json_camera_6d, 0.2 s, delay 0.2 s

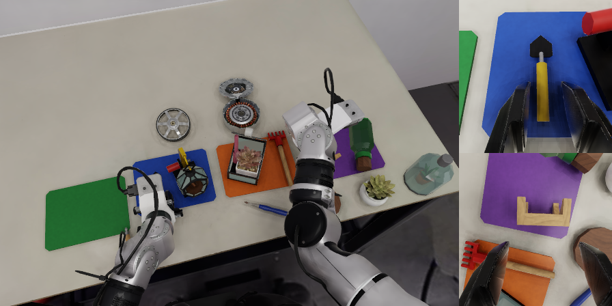R 193 -4 722, 40 30 87, 43 78 -46, 70. L -158 96 745, -17 -35 92, 97 -20 10, 29. Camera 712, 0 -48 -88
{"right": {"position": [0.193, -0.004, 0.722], "rotation": [0.811, -0.557, -0.182, 0.430, 0.777, -0.461], "gripper": 0.070}, "left": {"position": [-0.158, 0.096, 0.745], "rotation": [-0.148, -0.916, -0.372, 0.975, -0.198, 0.101], "gripper": 0.029}}

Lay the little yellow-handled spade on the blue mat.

{"right": {"position": [0.197, -0.003, 0.730], "rotation": [0.801, -0.557, -0.221, 0.424, 0.787, -0.448], "gripper": 0.070}, "left": {"position": [-0.159, 0.093, 0.739], "rotation": [-0.145, -0.917, -0.371, 0.975, -0.196, 0.105], "gripper": 0.030}}
